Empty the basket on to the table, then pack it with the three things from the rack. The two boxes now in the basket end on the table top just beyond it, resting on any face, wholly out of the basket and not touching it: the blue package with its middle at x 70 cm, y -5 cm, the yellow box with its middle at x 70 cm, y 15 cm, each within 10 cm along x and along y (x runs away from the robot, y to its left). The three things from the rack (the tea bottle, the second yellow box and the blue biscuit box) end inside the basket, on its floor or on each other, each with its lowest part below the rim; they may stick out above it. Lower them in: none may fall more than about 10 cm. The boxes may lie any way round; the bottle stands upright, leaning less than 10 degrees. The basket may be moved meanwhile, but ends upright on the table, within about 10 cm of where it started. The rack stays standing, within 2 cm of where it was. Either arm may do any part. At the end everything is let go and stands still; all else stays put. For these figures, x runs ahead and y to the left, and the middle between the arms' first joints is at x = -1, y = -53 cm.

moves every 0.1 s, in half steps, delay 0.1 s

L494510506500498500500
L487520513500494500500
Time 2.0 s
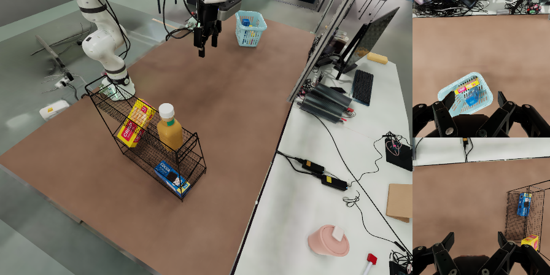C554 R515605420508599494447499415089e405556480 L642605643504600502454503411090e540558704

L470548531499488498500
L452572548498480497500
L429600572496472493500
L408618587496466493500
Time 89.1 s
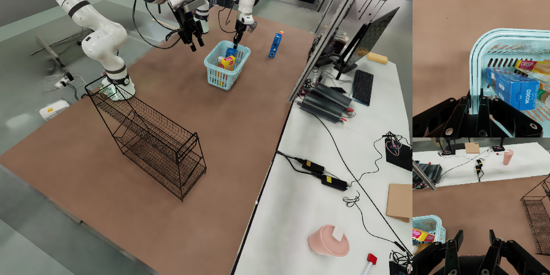C554 R506626467547582467442501419058e359563509 L574679575494600494455492411019e542566684

R493520507504500510500 L545486663495500496490
R493518507504500510500 L546488662494502494490
R494518506504500510500 L548490661494502494490
R494518506504500510500 L548490661494500494490
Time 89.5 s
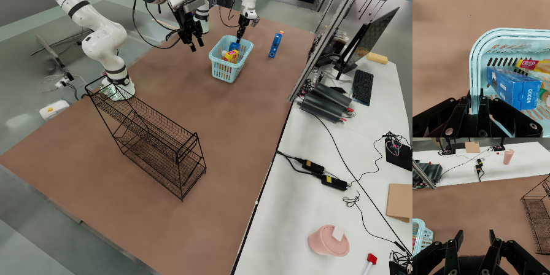C554 R506627467547582468442501419058e359563509 L581679595493600494456492411019e536560694

R494518506504500510500 L548490661494500494490
R494518506504500510500 L550490660495500491490
R494518506502500511500 L550490657495500491490
R496514505503498508500 L549490655495500491490
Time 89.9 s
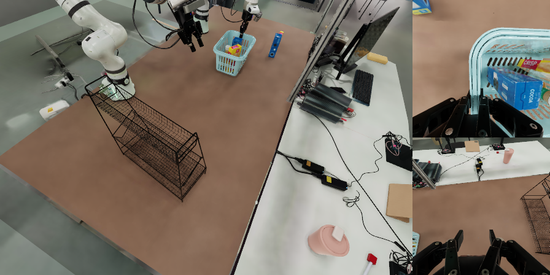C554 R505627467546583468441501419058e358563509 L589679616493600494456492410019e529556702

R502510503 L548490654494500494490
R503508501 L548490654494500494490
R503508501 L547492652494500494490
R503508501 L545492653494500494490
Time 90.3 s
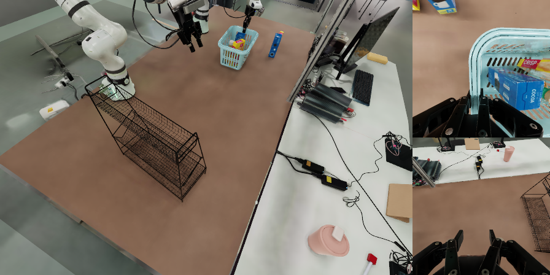C554 R505628468545584469442501419058e358563508 L598678636494600494457492410019e523554708

R503508501 L543492650494500494490
R503508501 L542492648496500493490
R504506500 L541492646497500495490
R504504500 L541492646497500495490
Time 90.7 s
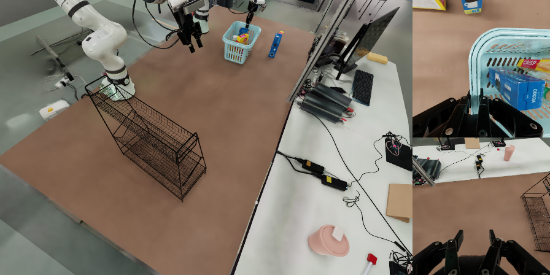C554 R504629468544584469442500419058e358562508 L606678656494600493458491410019e520553713

R504500500 L541492649
R504498500 L542492651
R504496500 L540492652
R504494500 L539492650
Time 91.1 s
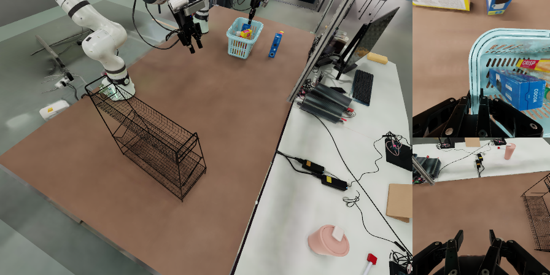C554 R504630468544585470442500418058e359562508 L615678676495600492459490409019e520553716

R504494500 L538492646
R504494500 L540492645
R504494500 L544492642501502497490
R504494500 L547492640
